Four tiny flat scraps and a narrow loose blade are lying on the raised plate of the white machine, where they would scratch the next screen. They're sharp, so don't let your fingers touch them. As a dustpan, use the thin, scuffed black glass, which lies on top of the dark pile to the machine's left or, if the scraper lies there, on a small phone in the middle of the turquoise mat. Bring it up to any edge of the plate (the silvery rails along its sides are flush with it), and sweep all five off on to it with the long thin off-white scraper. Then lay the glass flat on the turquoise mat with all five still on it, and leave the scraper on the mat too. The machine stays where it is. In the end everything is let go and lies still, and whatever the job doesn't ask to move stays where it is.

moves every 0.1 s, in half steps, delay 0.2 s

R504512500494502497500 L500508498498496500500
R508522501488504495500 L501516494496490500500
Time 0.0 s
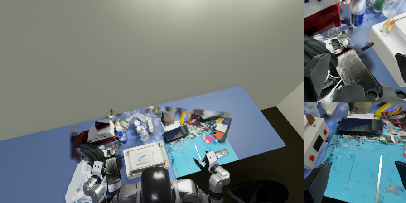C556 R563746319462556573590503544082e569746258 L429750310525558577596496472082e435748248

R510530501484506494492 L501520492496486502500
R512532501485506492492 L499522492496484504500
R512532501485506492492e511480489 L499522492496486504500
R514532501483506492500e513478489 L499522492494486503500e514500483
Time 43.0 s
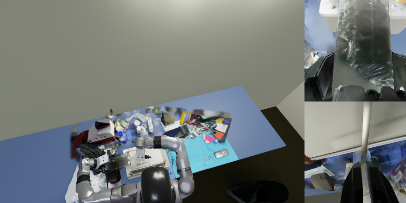C556 R481755336502597525400500506007e523697318 L433765313565574517525500403072e420715266

R514502497498492500495
R514502497498494500495
R512502497498494500495
R512502497498494500495
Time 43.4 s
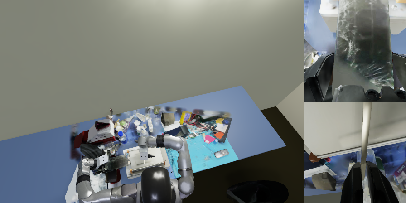C556 R484755337501597524400500504007e526697319 L433765313565574517525500403072e420715266

R514502497498494500495
R510504497498494500495 Le501488506
R508504497498494500495 Le501488508
R506502497498494500495
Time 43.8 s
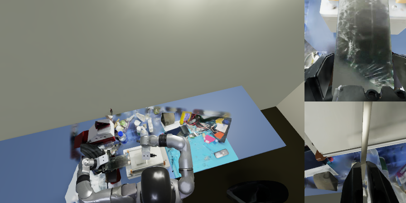C556 R487755338501597523400501502007e529696319 L433765313565574517525500403072e420715266

R508500497
R506502497
R506502497
R504502496498494502495
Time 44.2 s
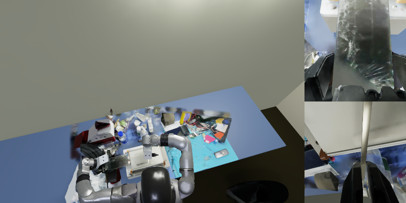C556 R489755338501597523400501501007e531696319 L433765313565574517525500403072e420714267

R502502496
R502502496
R503502494
R504502496
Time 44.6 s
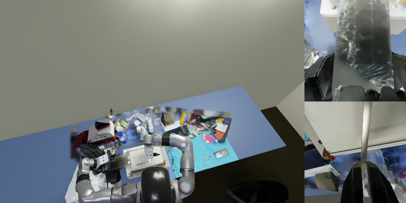C556 R490756338501597522400501500007e533696319 L433765313565574517525500403072e420714267

R502502496
R502502496498496500495
R504502496
R504502496 Le501490506
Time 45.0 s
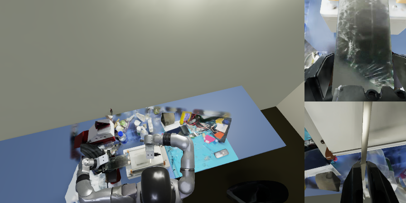C556 R492756338501598522400501499007e534696319 L433765313565574517525500403072e420714267

R504500496 Le501490506
R500500496
R498502496
R496502496
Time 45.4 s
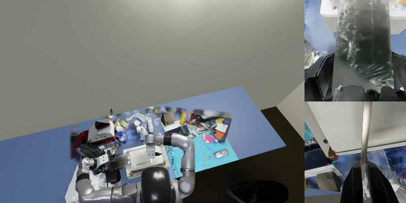C556 R493756339501598522400501499007e535696319 L433765313565574517525500403072e420712268

R494502495
R494500495
R494500495
R496500496
R496500498
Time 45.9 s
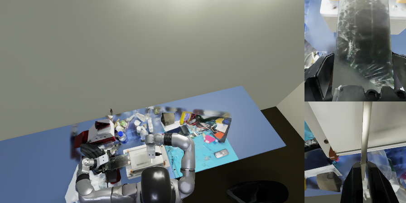C556 R493756338501598522400501498007e535696319 L433765313565574517525500403072e420713268

hold
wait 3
R512500501500498500495 L494502497
R524500502500496500495 L488502497502500498490
R534500503 L484504496
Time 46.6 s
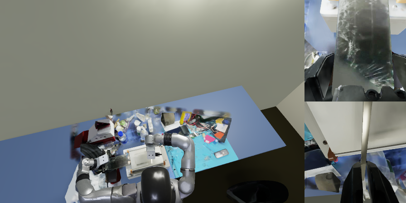C556 R493756338500598521400501497007e535696319 L433765313565574517525500403072e420713268

R530504501498496498495 L483508490
R524504498 L485508488496500500490
R518504498 L487504491
R522504500498496498495 L486498495498500498490
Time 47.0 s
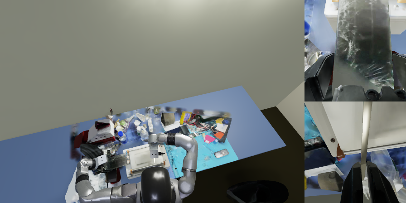C556 R497755339499598521400500496007e539696319 L432764313567572519525503403072e420715267

R526504501 L482494494498500498490
R534504501 L490486503
R536504502498496498495 L495482510
R538504500 L501478514496500500490
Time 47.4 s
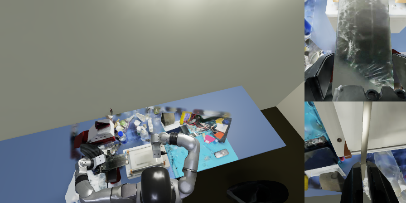C556 R500755339499598521400500495007e542696318 L430763313568570519524504403072e420717267

R536504500496496498495 L500474518
R526504499 L499484510
R524504498496496498495 L501490508496502502490
R526504501e522510496 L505492509
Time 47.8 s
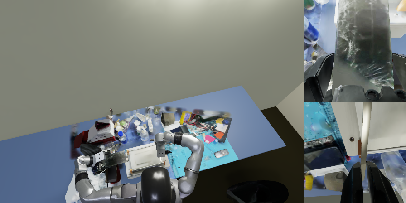C556 R506756340499598520400500493007e547696317 L431758317569569519523504403072e420717269

R534504501498498500495e529510493 L515494510496508504490e501490514
R532500503500496500495 L522504504492510503490e501492514
R532498501500494500495 L528504505494512501490
R532502499498494500495 L530508503494510499490
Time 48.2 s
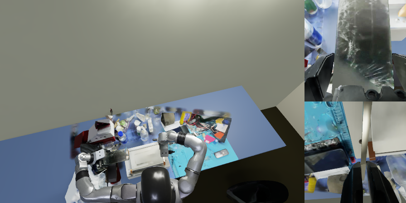C556 R511756340499598518400500492007e551697316 L432755319570570517519505402072e420716271

R530502499 L524510502494508501490
R530504499498496498495 L524508504496508502490
R532506499498496498495 L525508507496508502490
R536506502 L529506507498510502490
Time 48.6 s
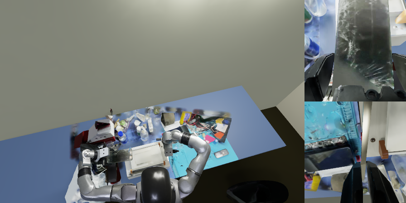C556 R516756341498598519401499489007e555697314 L438755320571569512513503401072e420716273

R538506502498496498495 L532506505496510504490
R538506502 L532506505496510504490
R536506500496496498495 L529506507498510504490
R534508499 L530508505498506502490e501496510
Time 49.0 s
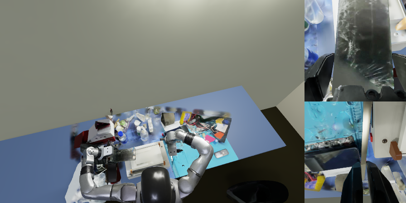C556 R521756341497598518401500487007e558697312 L443755322572569507507503400072e420718274

R534510499 L530506503e501490508
R536510502498498498495 L532506501496504502490
R536510502 L534504503
R536510500498496498495e519514490 L534502505
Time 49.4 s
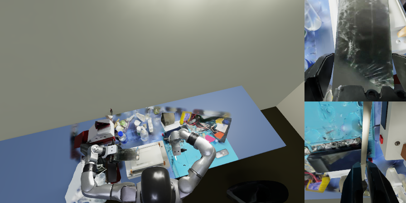C556 R527757342497598517401500486007e561698311 L448755323571570503502503400072e420717276

R532508499e517514490 L526506503498502504490
R528504503500496500495 L528504503
R528504505502496500495 L530504505
R532510503 L532504501
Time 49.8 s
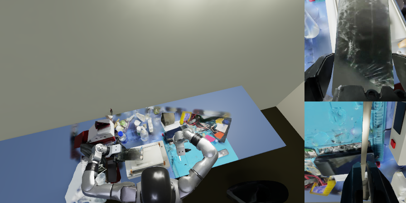C556 R533759342498599516401501484007e564700309 L454755324572570502501502400072e420718277

R532510501502496498495 L534504503
R532510501 L534504503500498502490
R532510501 L534504503e501496506
R532512501500496500495 L534504501
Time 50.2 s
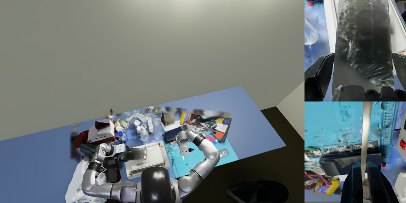C556 R538760342498598517402501483007e566701307 L460755324572570501500501400072e421718278

R532510501 L532504501
R532510501500496498495 L532504501
R532512501 L534502501500498500490
R532512501502496498495 L536502502
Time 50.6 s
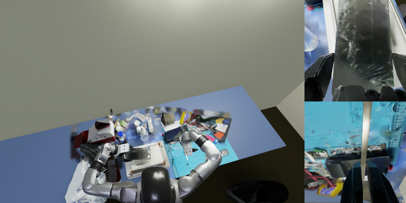C556 R543762343497598518402501481007e568702305 L465755324571570502501502400072e421718279

R534512501 L536502502
R534512501 L538500504500498500490
R532514501500496498495 L534502501
R534514501 L534502501
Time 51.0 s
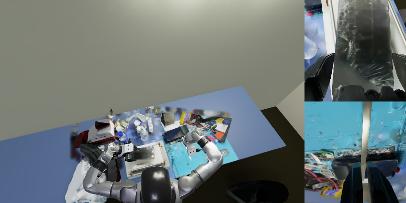C556 R548764343498598519402502479007e569703304 L471755325571570503502502400072e421719281

R532512501 L534502501
R534512501502498498495 L534502503500498502490
R534512501 L534502501
R534512501 L534502501
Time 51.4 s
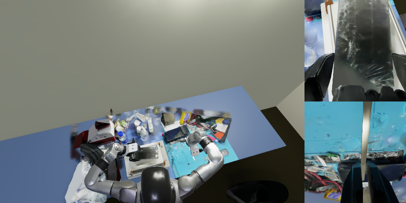C556 R553767343498598519403502477007e570704303 L477756325572570503503501400072e422721284

R534512503502498498495 L534502501502498502490
R534514501 L534502501
R536514502502496498495 L534502501
R536514502 L536502502500498500490
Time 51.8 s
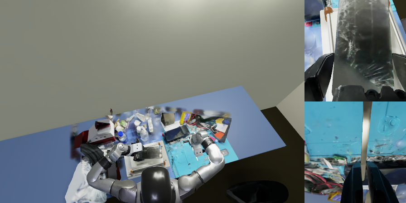C556 R558769344497598520403502476007e571705302 L483756325571570504504501400072e423723287

R536514502 L534502503
R536514500500498496495 L532502501500496502490
R538514500 L532502501
R538516498 L534502501
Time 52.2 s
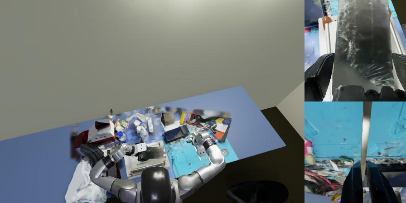C556 R563771345497598521404502474007e572705301 L489756325571570504505501400072e425725292

R540516498500498496495 L534502501
R540516498 L534502501502498502490
R540516498 L534502501
R540516498500498496495 L536500502
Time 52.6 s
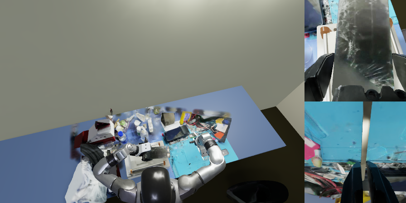C556 R568773345497598522404503472007e573706300 L495756325571570505506500400072e428727296

R538516498e507514495 L532500503504498502490
R536516498 L532500503
R536512502502498498495 L532500503504496502490
R533508507 L534500501
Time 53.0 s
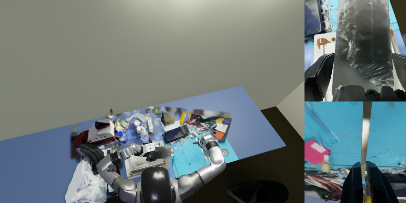C556 R574776345498598521404504471007e573708300 L501756325571570506508500400072e432729301

R536514502502496496495 L534502501
R538516498 L534500503502496500490
R539516496 L532500503
R534518497500498498495 L530498505
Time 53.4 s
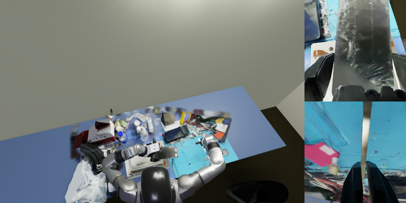C556 R579778346497597524405504470007e573710300 L507757325571571507509501400072e437731305

R533520495 L529496507504498502490
R525526494 L532498505504496502490
R519530496 L532500503
R517532496e493510511 L534500503
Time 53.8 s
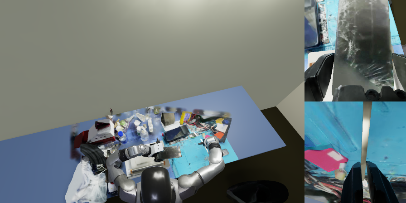C556 R583781346497597524405505468007e573712301 L512757325570571508511500401072e442732308

R515530495e491508513 L534496505504498500490
R513530491 L534498503504498500490
R513526487 L526500505
R511518491 L520498504
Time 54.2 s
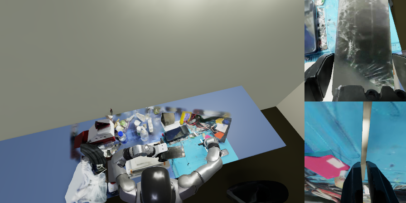C556 R584785347497597525406505467007e572715303 L518757325570571508512500401072e448734311

R513512493 L514498505506498503490
R511508493498502496516 L524498502
R511504491498502496516 L530500501e523488512
R511504491498502496513 L536500504504498500490e527488513
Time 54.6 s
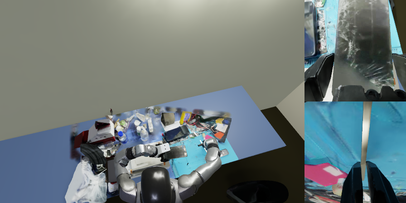C556 R584788347496597524406504467008e571716304 L520758325570571510514500401072e451735312

R509502491 L536502502
R511490491 L538506502
R509480491 L536506502
R507478493 L528504505
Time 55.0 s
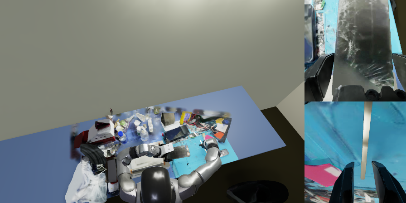C556 R584788347497597525405506468022e571716303 L526759325569572511515500401072e455734313

R507482493 L525504509508498501490
R511482491498498500500 L527504507506498501490
R519480488502498502500 L532508505506500501490
R525482486504498504500 L529512507506500501490
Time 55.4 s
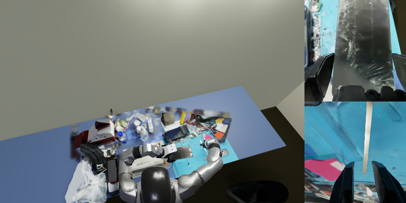C556 R585784346498597525405506469022e572714302 L530761325569572510516499401072e459735314

R527484487506498505500 L529514509508500501490
R529486487504498504500 L531516507508500499490
R533484487504500502500e505490492 L532516505506502499490
R533484487504500502500 L532518503
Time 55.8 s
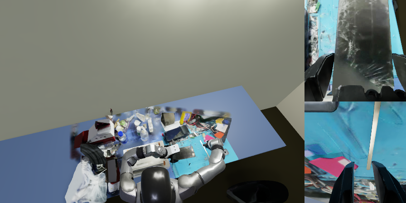C556 R589781344494596527405503468022e574712300 L534764326568573512517500401072e463736314

R534484483506502505500 L530520503
R534486481506502505500 L530520503
R534486485506502505500 L528520503506502501490
R533484487506500505500 L530520503
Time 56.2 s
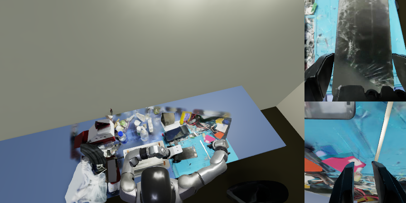C556 R594778342491595530405502468022e575711298 L538768326568572512517500401072e466737313

R535484487506502505500 L530520503
R533482487506502505500 L528518503
R523488492 L528518501504502500490
R513494495 L530520499
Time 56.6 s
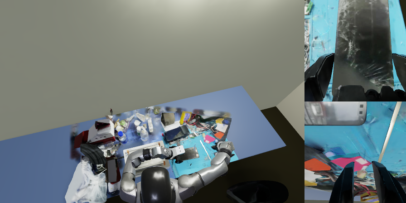C556 R598776340488594533405499468022e575712297 L542773327568573512517500401072e470738313

R506500497 L530520499
R504500496 L528520501
R506500497 L526518501506502501490
R505502494 L526516499506504501490
